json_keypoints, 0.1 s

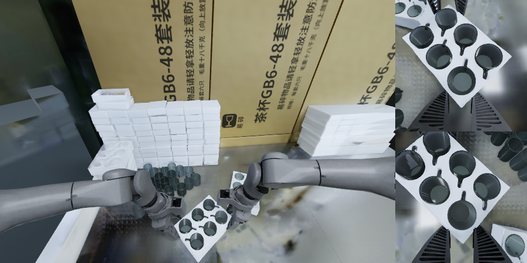R 415 -102 79, 12 19 -98, 99 -9 10, 53. L 385 111 76, 8 -31 -95, -100 2 -9, 53. Base. Camera 51 24 778, 84 1 -55, 1 -100 0
{"right": {"points": [401.1, -124.6, 196.5, 379.0, -98.6, 75.8, 451.0, -105.2, 83.1]}, "left": {"points": [374.6, 147.5, 190.0, 348.4, 111.3, 72.8, 420.8, 109.7, 79.7]}, "base": [0.0, 0.0, 0.000]}

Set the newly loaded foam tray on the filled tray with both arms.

{"right": {"points": [407.2, -131.3, 204.6, 385.8, -105.5, 84.0, 456.6, -111.9, 91.2]}, "left": {"points": [380.7, 140.8, 198.1, 355.2, 104.5, 81.0, 426.2, 102.9, 87.8]}}
